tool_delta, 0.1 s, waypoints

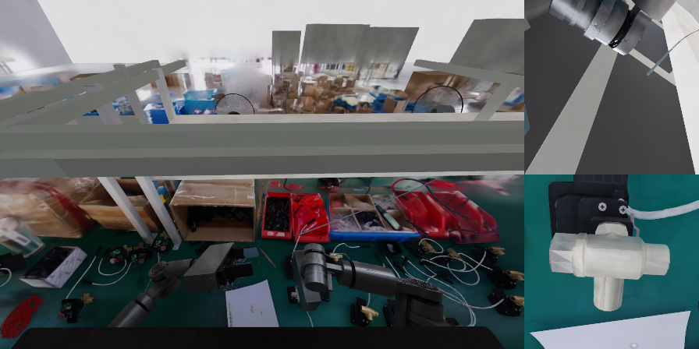R 137 731 241, 0 100 0, 9 0 -100, 72. L -30 478 231, 97 -25 -1, 15 54 83, 73. Base. Camera 837, 0 62 78, 100 0 0

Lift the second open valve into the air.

R502500488499500502499 L501501500499500519501 B499500500
